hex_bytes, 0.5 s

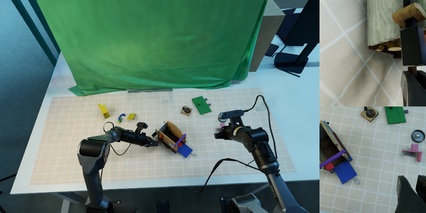R 263 760 388, -13 82 55, 97 0 23, 16. L -43 983 424, 82 58 1, 51 -71 -48, 8. Camera 1027, -2 83 56, 100 2 0

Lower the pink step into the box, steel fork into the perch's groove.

7F87F6800800800800D817FC7FF8037E580F801BC0
